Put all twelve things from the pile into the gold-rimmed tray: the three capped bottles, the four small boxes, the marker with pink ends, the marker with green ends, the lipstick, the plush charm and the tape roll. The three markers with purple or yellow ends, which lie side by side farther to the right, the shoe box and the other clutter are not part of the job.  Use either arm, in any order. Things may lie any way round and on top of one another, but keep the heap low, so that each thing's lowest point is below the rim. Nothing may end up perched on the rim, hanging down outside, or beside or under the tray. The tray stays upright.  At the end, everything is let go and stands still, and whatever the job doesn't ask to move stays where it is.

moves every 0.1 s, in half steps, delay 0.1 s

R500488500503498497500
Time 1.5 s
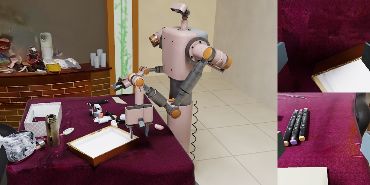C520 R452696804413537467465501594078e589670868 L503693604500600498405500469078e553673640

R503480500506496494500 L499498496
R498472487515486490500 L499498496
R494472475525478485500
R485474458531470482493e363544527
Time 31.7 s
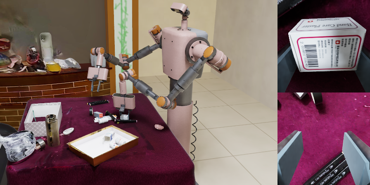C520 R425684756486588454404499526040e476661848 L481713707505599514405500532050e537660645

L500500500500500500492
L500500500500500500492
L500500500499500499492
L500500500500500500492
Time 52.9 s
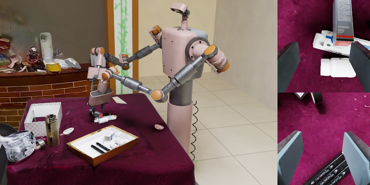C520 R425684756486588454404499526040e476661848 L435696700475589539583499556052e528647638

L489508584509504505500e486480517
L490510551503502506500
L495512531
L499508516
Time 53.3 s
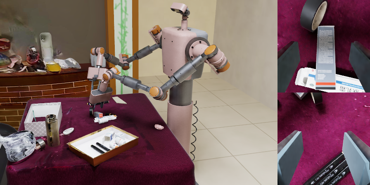C520 R425684756486588454404499526040e476661848 L433698715472586544584500555052e526645644

L499502504e497494492
L500500500e497494489
hold
hold
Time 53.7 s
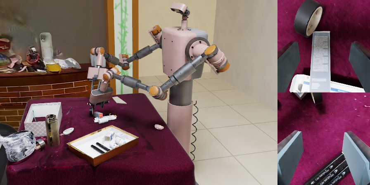C520 R425684756486588454404499526040e476661848 L434699717472585544584499555052e526644644

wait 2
L500512494
L498524490
L498538490
L501552490
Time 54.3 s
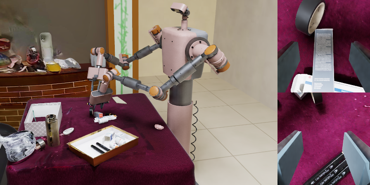C520 R425684756486588454404499526040e476661848 L433701716472585544584500555052e526645644

L503548494
L501540499
L500528500
L501520499e500500494
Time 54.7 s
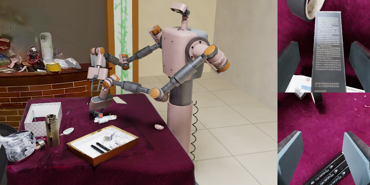C520 R425684756486588454404499526040e476661848 L433711714472585544583500555052e528647644

L500510500e498498493
L501504499
hold
hold
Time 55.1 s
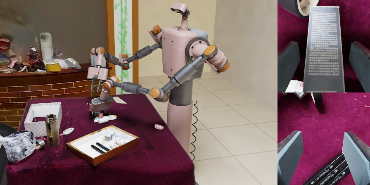C520 R425684756486588454404499526040e476661848 L434712715472585544584499555052e528647645

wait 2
L500502500501502501495
L499500501501502501495
L500500500500500500492
L500500500500500500492
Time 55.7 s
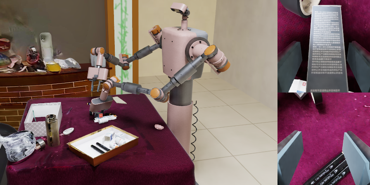C520 R425684756486588454404499526040e476661848 L433712715472585544584500554045e528647644

L500500500500500500492
L500500500500500500492
L500500500500500500492
L500500500500500500492
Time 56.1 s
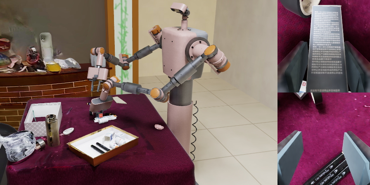C520 R425684756486588454404499526040e476661848 L433712715472585544584500554032e528647644

L500500500500500500492
L500500500500500500492
L500500500500500500495
L500486500500500500495
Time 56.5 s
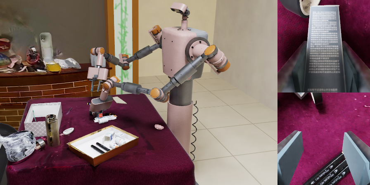C520 R425684756486588454404499526040e476661848 L433712715472585544584500554027e528647644

L500474500500500500506
L499446501
L500424500
L496426460503498503500
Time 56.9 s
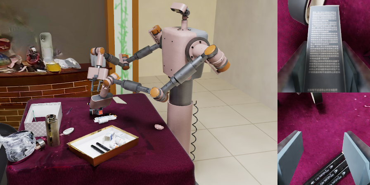C520 R425684756486588454404499526040e476661848 L433705715472585544584500554027e527646642

L494440419504496504500
L491468388504494504500
L492492376504492504500
L493500371506492506500
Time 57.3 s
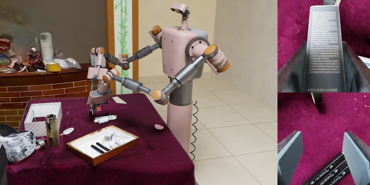C520 R425684756486588454404499526040e476661848 L432694698468583546582501557027e529645629

L493502374506492506500
L492502370506492503500
L493500371506494503500
L493498371504492504500
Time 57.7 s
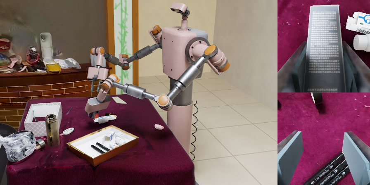C520 R425684756486588454404499526040e476661848 L431695673464580548580501560027e536647614

L492500370504492504500
L493500371507492504500
L493500371507490504500
L493498371507492504500
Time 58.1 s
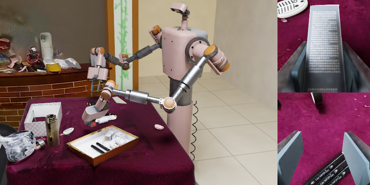C520 R425684756486588454404499526040e476661848 L430695647459577549577501563027e541646604

L493498371506492503500
L493502383506492503500e500484486
L492504390506492503500e493480493
L494522414507494501500
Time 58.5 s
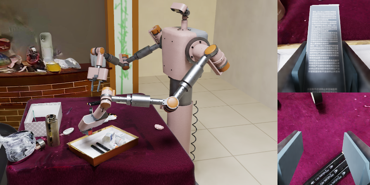C520 R425684756486588454404499526040e476661848 L428695621454574550574501567027e543643598

L496538432506494503500
L498552465504494501500
L501560487
L500550500
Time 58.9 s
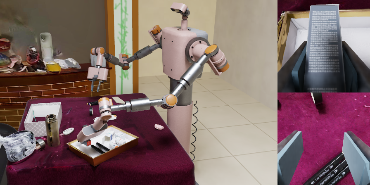C520 R425684756486588454404499526040e476661848 L428704610452572550573501569027e541639599

L500542500
L499528501
L499518501
L499508501501500499514
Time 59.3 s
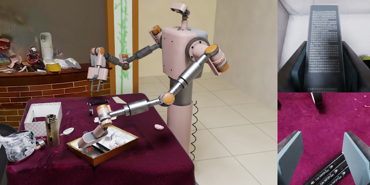C520 R425684756486588454404499526040e476661848 L428712610452572550572500569027e538638602

L499502501501500499510
Le501506501
Le506510500
Le507510498
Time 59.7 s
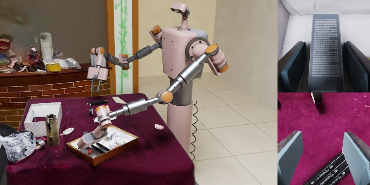C520 R425684756486588454404499526040e476661848 L427712610452571551572499569037e536636603

Le508510497
Le507510496
L501486501e514516491
L501474501e521520487
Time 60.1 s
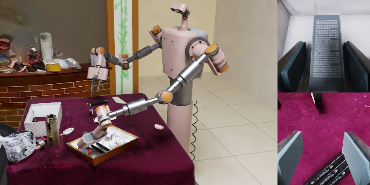C520 R425684756486588454404499526040e476661848 L427712610452571551572499570037e536637603

L502452516496504501500
L506434525496506499500
L515442562491508497523
L519452596491508497523
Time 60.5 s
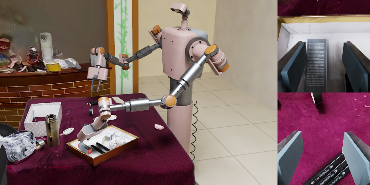C520 R425684756486588454404499526040e476661848 L428701614453573550573499569045e541642600

L525476618491512497524
L525490621491512497518
L527500625493512496505e499540544
L525502627493512496500e494538552
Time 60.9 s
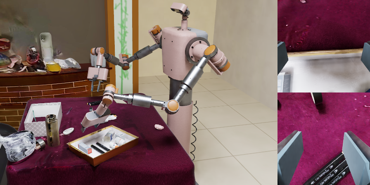C520 R425684756486588454404499526040e476661848 L432696637459577549577501564077e545649603

L524500628493510496500
L524498625493510496500
L525500627493512496500
L525500624493510496500
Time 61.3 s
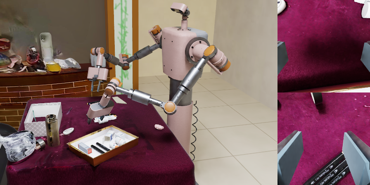C520 R425684756486588454404499526040e476661848 L437696662465581547581501559077e542654613

L524502620496510496500
L524502617496510496500
L519504596496508496500
L514508578496508499500
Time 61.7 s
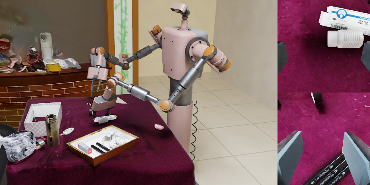C520 R425684756486588454404499526040e476661848 L442697686470584546584500554077e539656623

L509510551
L508512532e491488497
L503508514e491486489
hold
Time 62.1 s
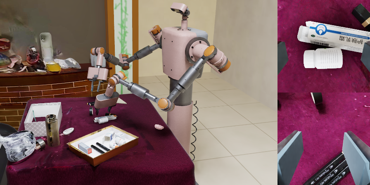C520 R425684756486588454404499526040e476661848 L445699697473585546586500551077e537656627

hold
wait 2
L500510494499498499500
L498522490
L500540492500494500500
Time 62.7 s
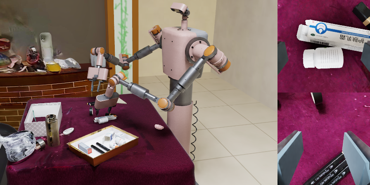C520 R425684756486588454404499526040e476661848 L444700696473585545586500552077e537655627

L500552494501492499500
L501548496e508508494
L501540499e507504493
L501530499
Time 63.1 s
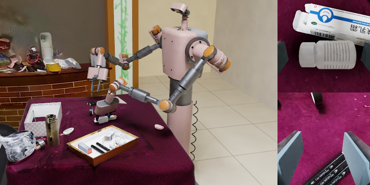C520 R425684756486588454404499526040e476661848 L444709695471585545583499555077e539658626

L500520500
L503510500
L503502500
L500500500
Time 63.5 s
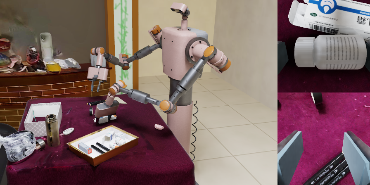C520 R425684756486588454404499526040e476661848 L444712694471585544583499555077e540658626

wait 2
L500500503500498500495
L499500501500498500495
L500500500500500500492
L501500501500500500492
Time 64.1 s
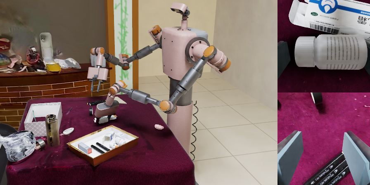C520 R425684756486588454404499526040e476661848 L444713694471585544583499556071e540658626

L501500501500500500492
L500500500500500500492
L500500500500500500492
L500500500500500500492
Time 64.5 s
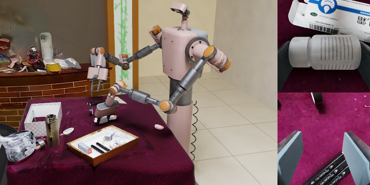C520 R425684756486588454404499526040e476661848 L444713694471585544583499556059e540658626

L500500500500500500492
L500500500500500500495
L501486501500500500506
L501472501
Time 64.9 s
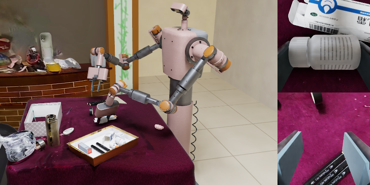C520 R425684756486588454404499526040e476661848 L444712694471585544583499556058e539658626

L499444496
L498422490499498501500
L493422449499494501500
L493434410500494500500
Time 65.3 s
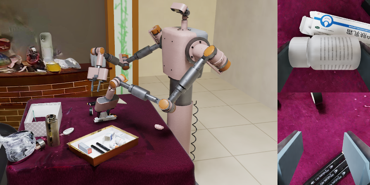C520 R425684756486588454404499526040e476661848 L444700693470585544582499557058e538655623

L489464381500492500500
L490488371500492500500
L492498367500490500500
L493500369500490500500
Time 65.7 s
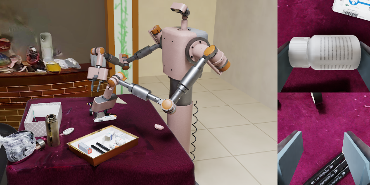C520 R425684756486588454404499526040e476661848 L442694669468585542579500561058e541651611

L493504377500492500500
L492506384500492500500
L495524404500492500500
L496538418500492500500
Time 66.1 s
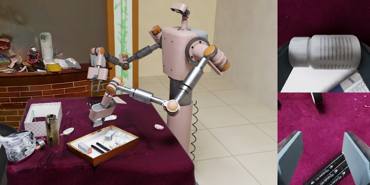C520 R425684756486588454404499526040e476661848 L441695645466585540576500564058e546650602

L498550448500494500500e513516501
L499558466501494499500e512522511
L501554484
L500542494
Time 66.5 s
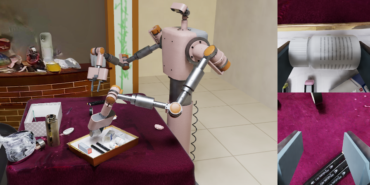C520 R425684756486588454404499526040e476661848 L441706634465585539574500568058e548652600

L500530500
L500522500
L500512500500498500514
L500504500500498500510
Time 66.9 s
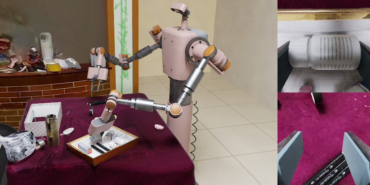C520 R425684756486588454404499526040e476661848 L440711634465585539573499568062e549653602

hold
hold
hold
hold
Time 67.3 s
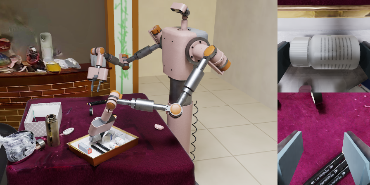C520 R425684756486588454404499526040e476661848 L441712634465585539573499568068e549654602

L500488500
L500474500499498499500
L502454516499490499500
L502438530499482499500
L504446568496478499500
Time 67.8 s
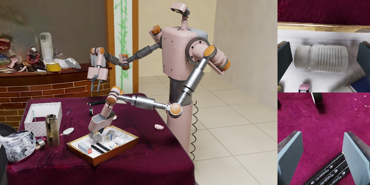C520 R425684756486588454404499526040e476661848 L440704636463585537568498573068e549654602

L506460600496474499500
L508478621497472500505
L510492626497472500505
L510498626497472500500e484538595
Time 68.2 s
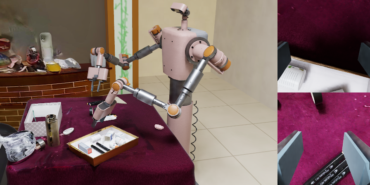C520 R425684756486588454404499526040e476661848 L441697655457587525549499587072e547658611

L510500629497472500500e482530599
L510500629499472501500
L511500627500470503500
L510500623500472503500
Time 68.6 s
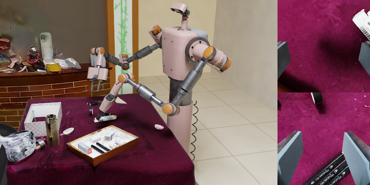C520 R425684756486588454404499526040e476661848 L443697680452587514527500596072e544663630

L509502617500474503500e483500592
L508504596500478503500e489494572
L507506576499484504500
L505510552500490503500
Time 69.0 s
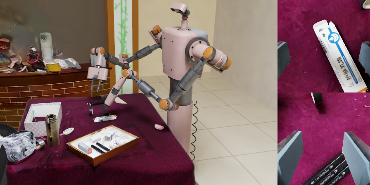C520 R425684756486588454404499526040e476661848 L444698701448585505508499600072e541664647

L505512532
L500508514
L500504503
hold
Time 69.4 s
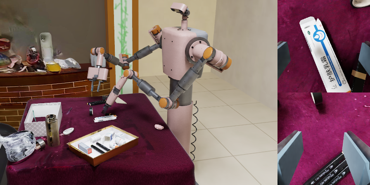C520 R425684756486588454404499526040e476661848 L445700706448585503505500600072e541665653

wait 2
L500512500
L500524500
L500540500
L500552500
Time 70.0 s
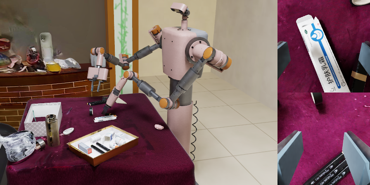C520 R425684756486588454404499526040e476661848 L445703707448585503505499600072e542665653

L503548497
L501538499
L500528500
L501520499
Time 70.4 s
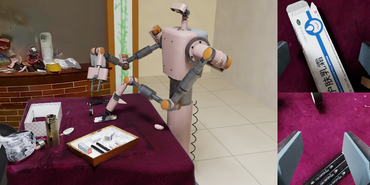C520 R425684756486588454404499526040e476661848 L445711707448585503505499600072e544667653

L501510499
hold
hold
hold
